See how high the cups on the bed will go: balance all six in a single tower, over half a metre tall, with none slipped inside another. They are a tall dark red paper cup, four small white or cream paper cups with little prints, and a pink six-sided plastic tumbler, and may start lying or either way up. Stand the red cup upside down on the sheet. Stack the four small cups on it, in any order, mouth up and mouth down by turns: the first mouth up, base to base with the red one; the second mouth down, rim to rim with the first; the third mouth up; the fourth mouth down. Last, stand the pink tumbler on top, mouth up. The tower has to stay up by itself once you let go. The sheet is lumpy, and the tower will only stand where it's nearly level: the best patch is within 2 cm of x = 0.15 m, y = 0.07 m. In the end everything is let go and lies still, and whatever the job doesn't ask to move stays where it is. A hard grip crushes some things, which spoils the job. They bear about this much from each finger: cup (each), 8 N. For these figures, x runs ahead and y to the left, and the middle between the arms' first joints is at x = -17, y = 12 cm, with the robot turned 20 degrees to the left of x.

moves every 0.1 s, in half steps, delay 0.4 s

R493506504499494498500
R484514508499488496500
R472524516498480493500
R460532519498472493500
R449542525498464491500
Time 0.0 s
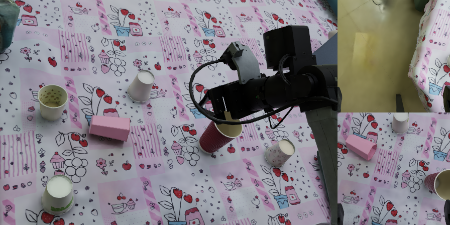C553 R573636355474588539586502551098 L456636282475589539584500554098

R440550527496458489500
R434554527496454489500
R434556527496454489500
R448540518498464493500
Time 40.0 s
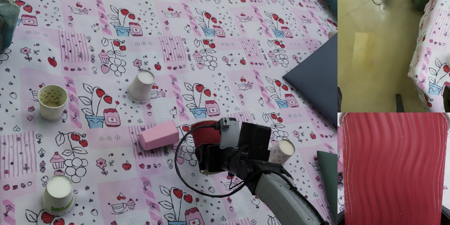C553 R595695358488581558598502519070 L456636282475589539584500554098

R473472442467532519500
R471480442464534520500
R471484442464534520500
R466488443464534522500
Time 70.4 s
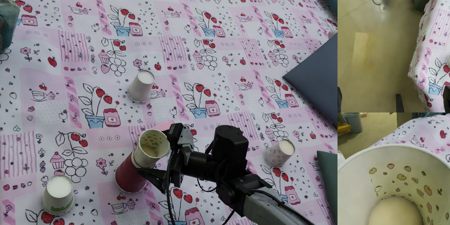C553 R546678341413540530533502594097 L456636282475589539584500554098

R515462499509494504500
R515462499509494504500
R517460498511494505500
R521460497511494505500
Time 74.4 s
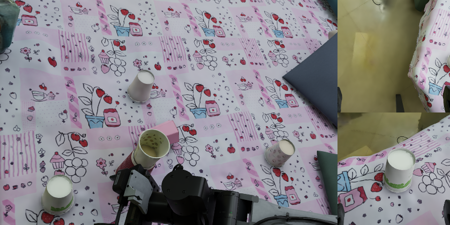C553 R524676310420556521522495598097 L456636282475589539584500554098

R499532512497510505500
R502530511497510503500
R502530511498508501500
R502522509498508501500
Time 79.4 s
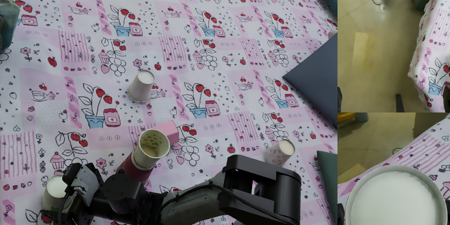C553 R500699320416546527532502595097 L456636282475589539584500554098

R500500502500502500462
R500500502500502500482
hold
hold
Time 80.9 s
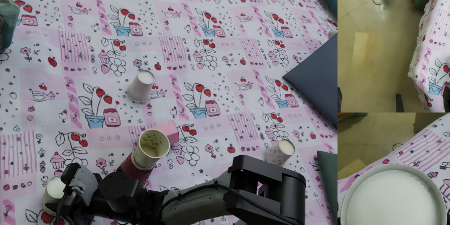C553 R501699320418551527531501595061 L456636282475589539584500554098

R496458501502500509500
R496466501502500509500
R496472501502500509500
R496474501502500509500
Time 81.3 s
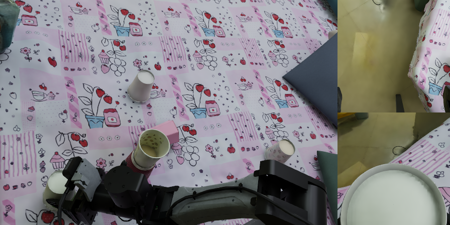C553 R501691320418550527531501595061 L456636282475589539584500554098

R496474501502500507500
R496474501502500507500
R496478501502500507500
R498486500
R500496500
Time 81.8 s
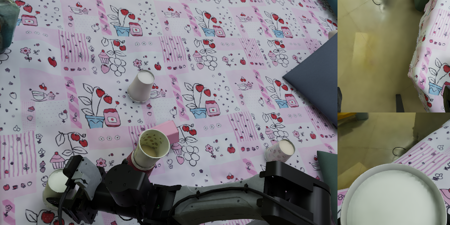C553 R501690320417550527531501595061 L456636282475589539584500554098

hold
hold
hold
R501484506
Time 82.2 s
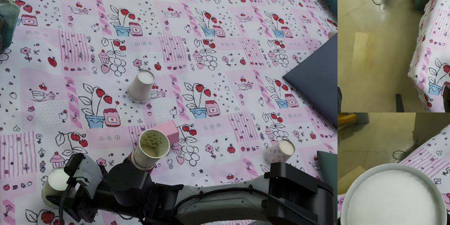C553 R500687320416547527531501595061 L456636282475589539584500554098

R501470513500502498500
R503444521499504496500
R506424528501504496500
R520402536502506499500
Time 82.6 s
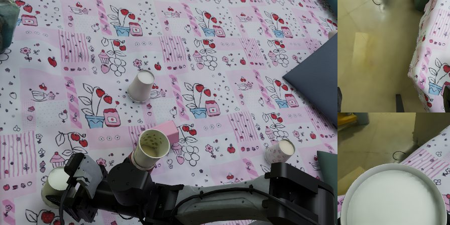C553 R500687320416547527531501595061 L456636282475589539584500554098

R532390538505506497500
R547390536505506497500
R554392533507506498500
R557412528507506498500
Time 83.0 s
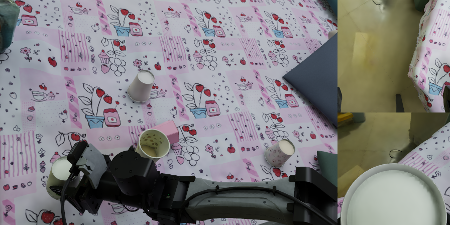C553 R502678324419551530535500594061 L456636282475589539584500554098

R556430524507506498500
R549452518507504498500
R544466515505502497500
R538474513502502499500
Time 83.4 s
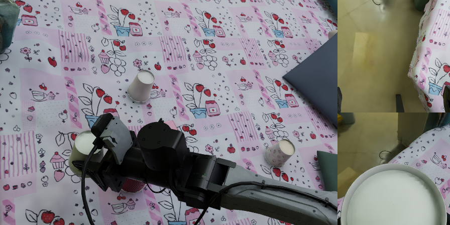C553 R513658331423552537541496591061 L456636282475589539584500554098

R538478513502502499500
R536480513502502499500
R538482513502502499500
R540484514500502500500
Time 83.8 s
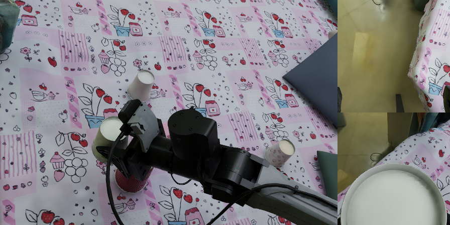C553 R521651334425552542545493589061 L456636282475589539584500554098

R542488514500502502500
R550490516497504505500
R552496514495504505500
R539506507493500502500
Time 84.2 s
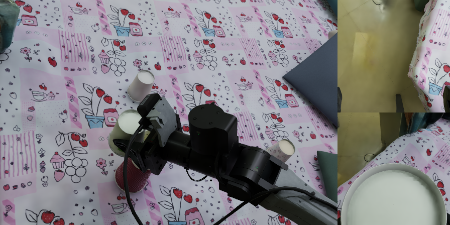C553 R528648337427551546549491587061 L456636282475589539584500554098

R531524501491496504500
R525538500489496504500
R523548497487496503500
R515546497489494502500
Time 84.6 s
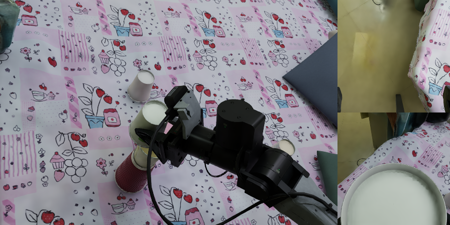C553 R537642341428546552555492583061 L456636282475589539584500554098

R511542496489494502500
R505544495490494500500
R499546494490494500500
R499550496490494498500
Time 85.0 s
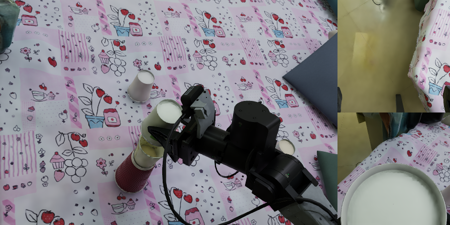C553 R543643343427543553557495582061 L456636282475589539584500554098

R501552496490496498500
R501548496490496498500
R499542496491496496500
R497536495491496496500
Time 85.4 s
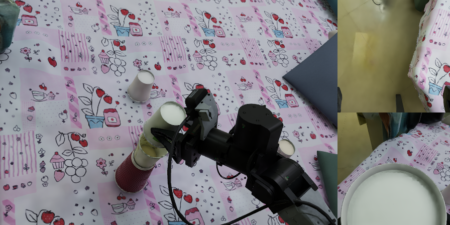C553 R545645343426542553557497582061 L456636282475589539584500554098

R497534495491496496500
R497534495491496496500
R497534497491496496500
R499528498493498496500
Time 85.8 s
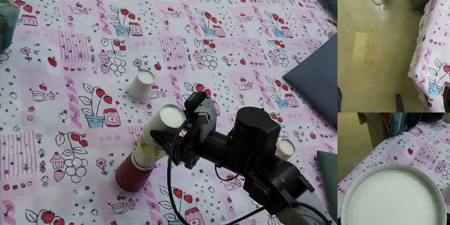C553 R545647343426542552557498582061 L456636282475589539584500554098

R499516498
R500508500
R500504500
R500504500
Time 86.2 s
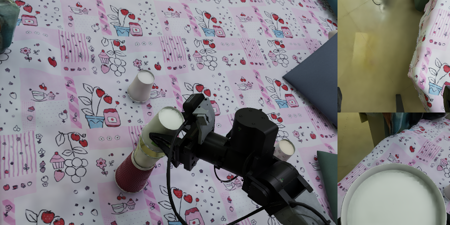C553 R545649342425543551556499583061 L456636282475589539584500554098

R500504500
hold
hold
hold
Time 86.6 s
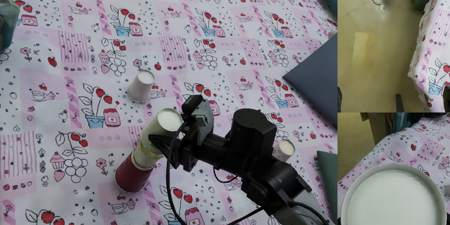C553 R545650342425544550556500583061 L456636282475589539584500554098

hold
R500506500
R500510500
R500510500
R500508500
R500506502
R500508502
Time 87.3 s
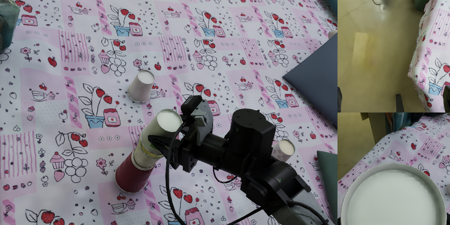C553 R545651342425545550556500583061 L456636282475589539584500554098

hold
R500502500
hold
R500500500
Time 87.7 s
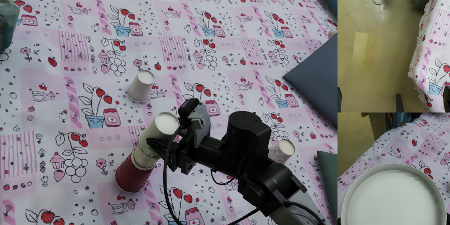C553 R545654342426545549556500583061 L456636282475589539584500554098

R500504500
R500506500
R500506500
R500508500
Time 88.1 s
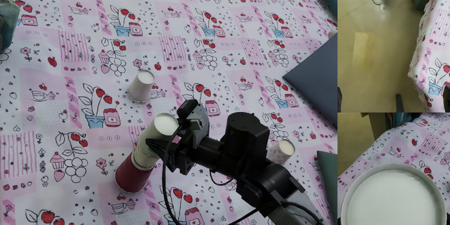C553 R545654342426545549555500583061 L456636282475589539584500554098

R500508498
R500508498
R502508499
R500508498
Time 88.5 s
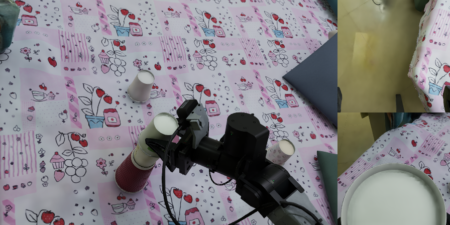C553 R545654342425544550555500583061 L456636282475589539584500554098

R500506498
hold
hold
hold
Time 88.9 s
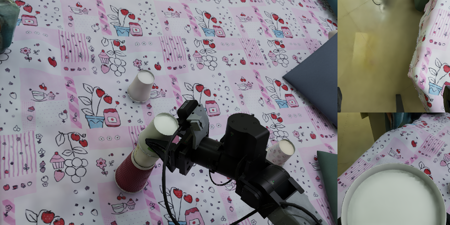C553 R545654342425544550555500583061 L456636282475589539584500554098

R502502500498500500537
R502502500498500500537
R500496500500500500518
R500494502
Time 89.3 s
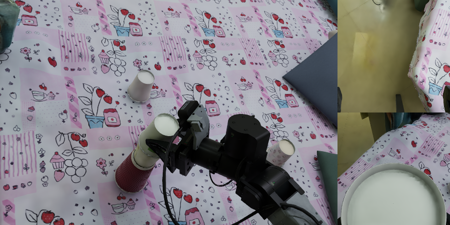C553 R545654342425544550555500583061 L456636282475589539584500554098

R500494502
R500494502
R511488498
R524480495
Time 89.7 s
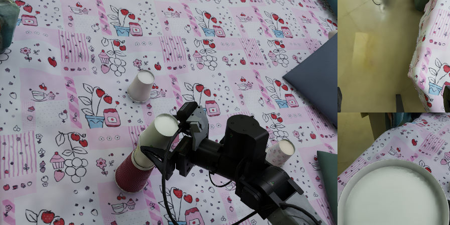C553 R545656342426545550555500583097 L456636282475589539584500554098

R531470491
R528454484507496506500
R528442476511494507500
R531436473511492507500
R547442468510494502500
R557444466509494498500
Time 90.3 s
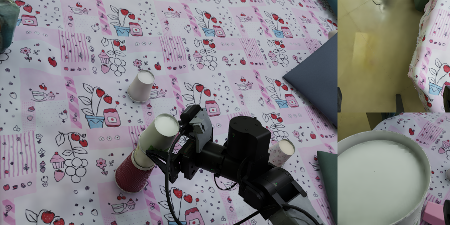C553 R550659341429550549558502581097 L456636282475589539584500554098

R535454475511490498500
R524474487509486488500
R526504494500488475500
R538522505494492466500
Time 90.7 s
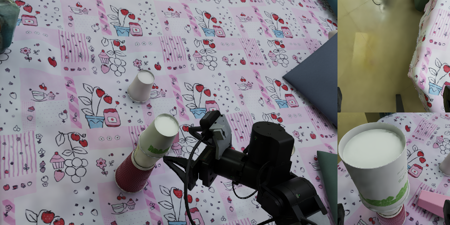C553 R559655336431552550560503580097 L456636282475589539584500554098

R542526512492492463500
R548522516493492461500
R551516518493490459500
R554510523491488459500
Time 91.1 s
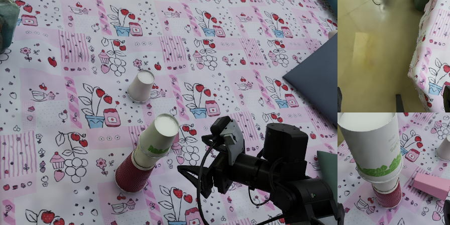C553 R566657333436562545559503581097 L456636282475589539584500554098

R557508528491488459500
R563504538489488458500
R570500543487490458500
R576498553488492456500
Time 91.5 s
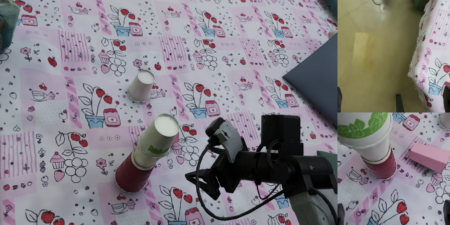C553 R573664333450580533558503582097 L456636282475589539584500554098

R579500558488492456500
R560494543495494468500
R562496543495496468500
R567498547493498468500
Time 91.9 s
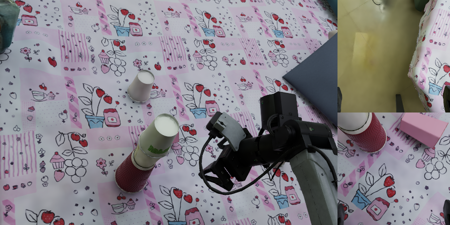C553 R583667337467593518555503584097 L456636282475589539584500554098

R561498547492498471500
R565502544491498469500
R571500548489498467500
R567500547491498469500
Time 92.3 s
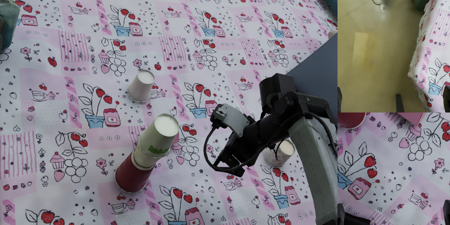C553 R593669344484598509553501585097 L456636282475589539584500554098

R573504546489498467500
R577506547489498467500
R573504546489500469500
R576508545488498466500
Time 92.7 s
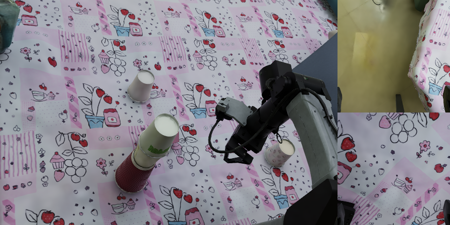C553 R602671351499600501553500585097 L456636282475589539584500554098

R580508546488498466500
R576508543489498469500
R580510542488498466500
R584510543486498466500
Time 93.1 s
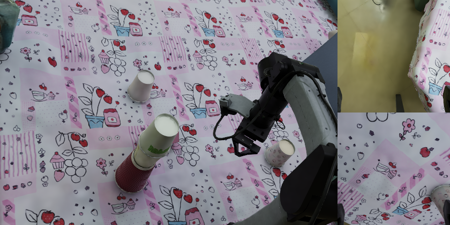C553 R613674359516598491553499585097 L456636282475589539584500554098

R579510539486498466500
R581512538484498465500
R579512537484496465500
R578510535487496468500
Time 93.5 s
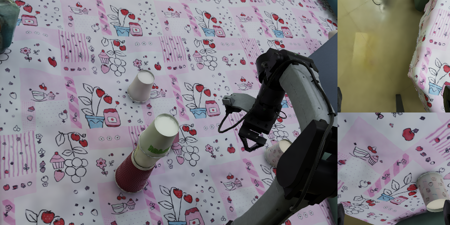C553 R622677364529594484552498585097 L456636282475589539584500554098

R569510529486496472500
R562504525490496475500
R552504523491496477500
R545502519492496482500
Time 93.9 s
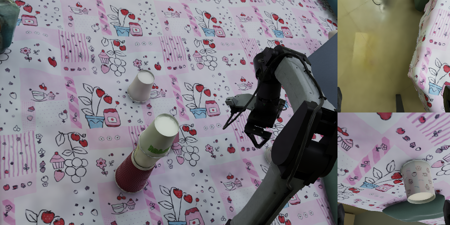C553 R633681370543587476551499586097 L456636282475589539584500554098

R535498517495498485500
R532498514497498487500
R530498513496498489500
R530500513496498489500
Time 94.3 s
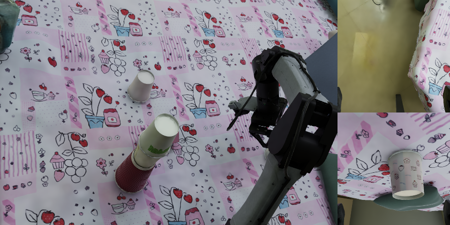C553 R641684373553580471550499587097 L456636282475589539584500554098

R530502513496498489500
R530502513496500489500
R525500514498500491500
R520498511499500494500
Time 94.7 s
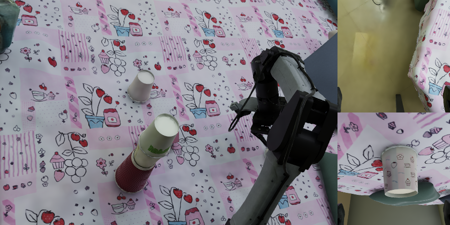C553 R644685374557576470549499587097 L456636282475589539584500554098

R517496506
R515496506
R513496507
R513496507
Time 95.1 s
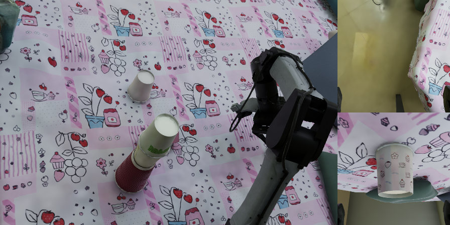C553 R646686376559574468549499587097 L456636282475589539584500554098

R509498504
R506498501
hold
hold
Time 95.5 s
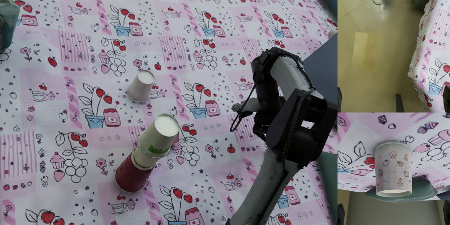C553 R647685376560574468549498587097 L456636282475589539584500554098

hold
hold
R511516488
R524530477
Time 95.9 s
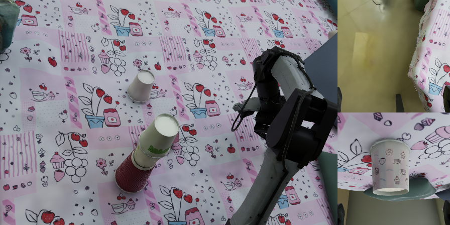C553 R648685376561573468548498587097 L456636282475589539584500554098

R535546465
R536542459498498500500
R523520471
R518508476
R516502483
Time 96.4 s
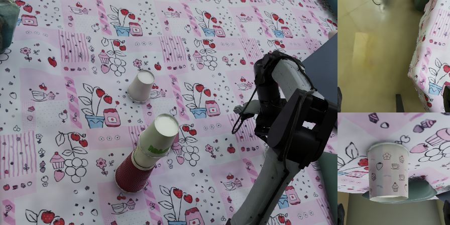C553 R651689375561573468549497587097 L456636282475589539584500554098

R516500483
R514500483
R511498486
R509498488
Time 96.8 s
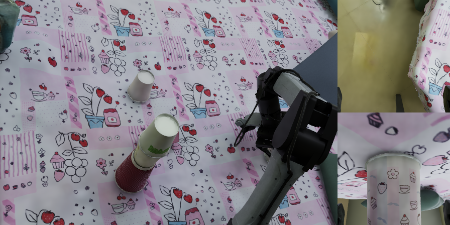C553 R656697372560573467549499587097 L456636282475589539584500554098

R509496490
R509496490
R509498490
R509502490
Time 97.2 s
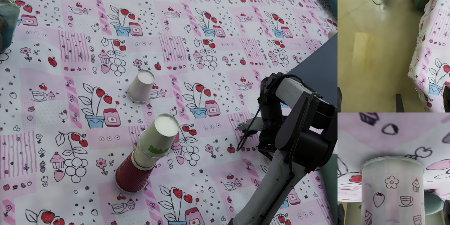C553 R659700370560573467549499587097 L456636282475589539584500554098

R504498491
R500496490
R496496491
R496496491
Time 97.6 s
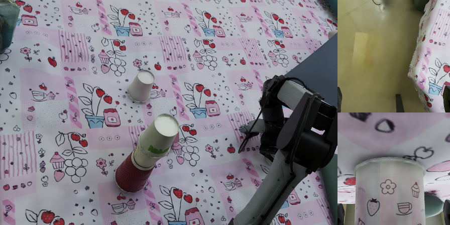C553 R661701370561573468548498587097 L456636282475589539584500554098

R496496491
R496494491
R497490495
R500488500
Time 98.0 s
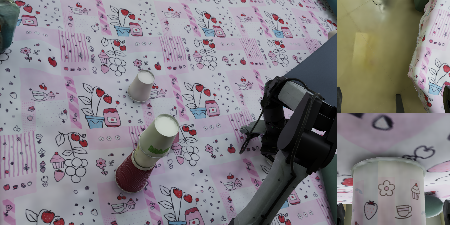C553 R661701370561573468548499588097 L456636282475589539584500554098

R500490502
R500496500
hold
hold
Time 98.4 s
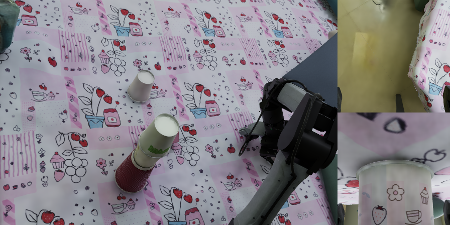C553 R661702368561573468548499588097 L456636282475589539584500554098

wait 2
R500500500500500500462
R500500500500500500462
R500500500500500500482
hold
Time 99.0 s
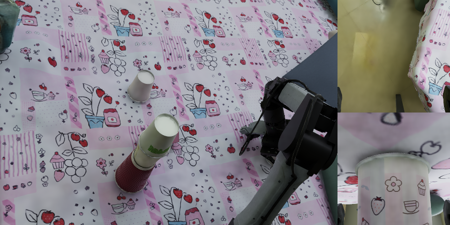C553 R661701369561573469548498588097 L456636282475589539584500554098

hold
hold
hold
hold
